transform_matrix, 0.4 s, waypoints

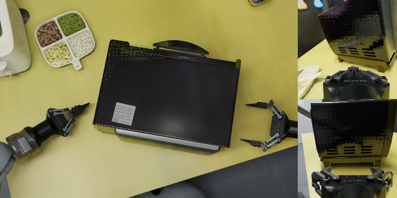R 337 -230 40, 14 94 -30, 99 -15 0, 102. L 364 229 40, 62 -73 -29, -78 -54 -31, 0. Camera 148 35 1146, 21 1 -98, 6 -100 0
right matrix: 0.049 0.988 0.145 0.337 0.299 -0.153 0.942 -0.230 0.953 -0.003 -0.303 0.040; gripper: 0.102
left matrix: -0.069 -0.782 0.620 0.364 -0.422 -0.540 -0.728 0.229 0.904 -0.311 -0.292 0.040; gripper: 0.000

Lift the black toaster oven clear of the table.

right matrix: 0.043 0.991 0.129 0.339 0.298 -0.136 0.945 -0.228 0.954 -0.002 -0.301 0.034
left matrix: -0.067 -0.780 0.622 0.366 -0.421 -0.543 -0.726 0.224 0.904 -0.311 -0.292 0.034
